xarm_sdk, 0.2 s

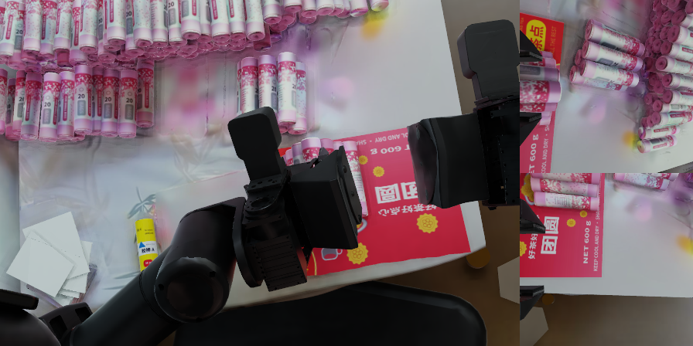R 328 -236 130, 22 24 -95, 19 -96 -20, 50. L 327 -38 105, 61 6 -79, 20 -98 8, 51. Camera 141 -197 852, 22 28 -94, 6 -96 -27
right.set_servo_cartesian([327.5, -236.5, 129.9, -168.0, -14.8, 8.3])
right.set_gripper_position(409)
left.set_servo_cartesian([326.9, -38.3, 105.2, 174.1, -37.6, 15.1])
left.set_gripper_position(415)

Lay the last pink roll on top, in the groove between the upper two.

right.set_servo_cartesian([327.6, -236.7, 129.9, -168.0, -14.8, 8.3])
right.set_gripper_position(404)
left.set_servo_cartesian([327.0, -37.1, 119.0, 173.2, -37.9, 15.6])
left.set_gripper_position(567)
